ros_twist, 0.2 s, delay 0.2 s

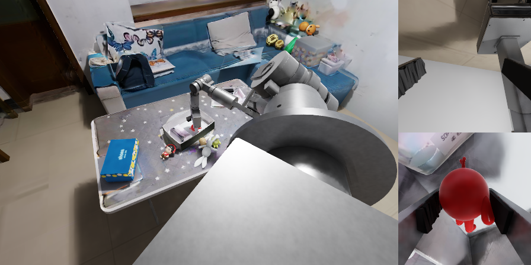R 557 -684 45, 0 0 -100, 72 -70 0, 50. L 542 450 161, -73 0 -68, 0 -100 0, 96. Base. Head -52 48. Camera 40 -49 918, 41 -53 -75, -80 -60 -1

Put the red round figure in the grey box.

right_twist: {linear: {x: 0.000, y: -0.001, z: -0.018}, angular: {x: 0.00, y: 0.00, z: 0.00}}
right_gripper: {position: 0.066}
left_twist: {linear: {x: 0.000, y: 0.000, z: 0.000}, angular: {x: 0.00, y: 0.00, z: 0.00}}
left_gripper: {position: 0.096}
cmd_vel: {linear: {x: 0.000, y: 0.000}, angular: {z: 0.00}}
head: {pan: 0.00, tilt: 0.00}
